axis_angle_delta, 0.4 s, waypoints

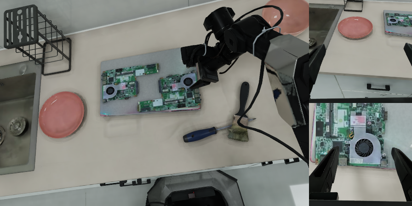R 457 -86 70, 4 65 -76, 100 -7 0, 66. L 127 338 201, 99 5 -16, 5 -100 2, 106. Camera 143 -42 720, 36 12 -93, -15 -97 -18

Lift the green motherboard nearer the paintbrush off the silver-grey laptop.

right position: 0.0 0.3 -3.2; rotation: 0.72 -0.20 0.66 0.1; gripper: 6.5
left position: 0.0 0.0 0.0
